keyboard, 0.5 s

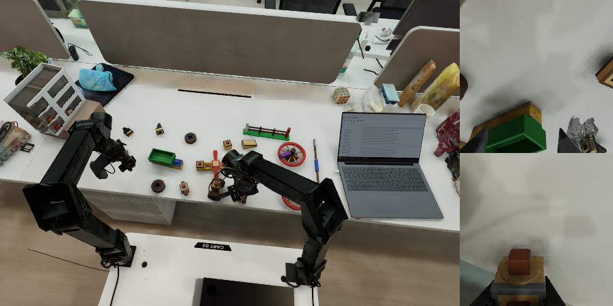R 65 853 334, -1 100 0, 92 1 39, 31. L -352 785 443, 18 97 15, -66 0 75, 51. Camera 888, 2 85 52, 100 -2 0

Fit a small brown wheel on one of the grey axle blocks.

R> a48 r73 w34 i18 q12 j16 x31 L> d80 f40 s50 k4 e30 j10 z23
